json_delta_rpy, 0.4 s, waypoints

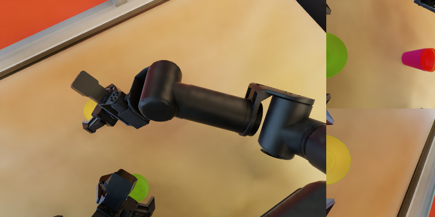R 514 75 87, 54 35 -77, 54 -84 0, 102. L 266 82 96, 32 -56 -76, -86 -50 0, 107. Camera 167 53 868, 30 -17 -94, -50 -86 0

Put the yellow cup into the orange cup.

{"right": {"position": {"x": 0.4, "y": 2.0, "z": -5.1}, "rotation": {"roll": 0.0, "pitch": -0.2, "yaw": 0.4}, "grip": 0.69}, "left": {"position": {"x": -0.2, "y": 0.0, "z": 0.0}}}
